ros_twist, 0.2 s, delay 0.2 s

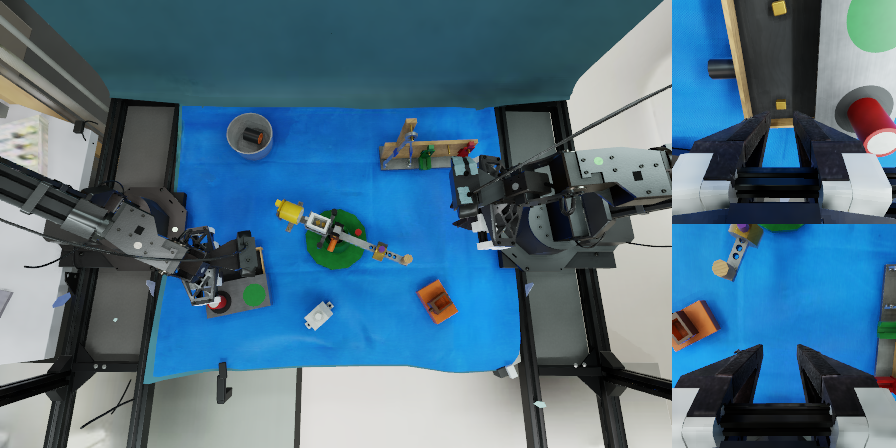R -13 -211 202, -1 34 -94, 100 5 0, 28. L -101 275 54, -1 0 -100, -99 -17 1, 19. Camera -167 21 772, 23 -2 -97, 0 -100 2

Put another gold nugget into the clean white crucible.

right_twist: {linear: {x: 0.000, y: 0.000, z: 0.000}, angular: {x: 0.00, y: 0.00, z: 0.00}}
right_gripper: {position: 0.028}
left_twist: {linear: {x: 0.000, y: 0.002, z: 0.000}, angular: {x: 0.00, y: 0.00, z: 0.00}}
left_gripper: {position: 0.020}
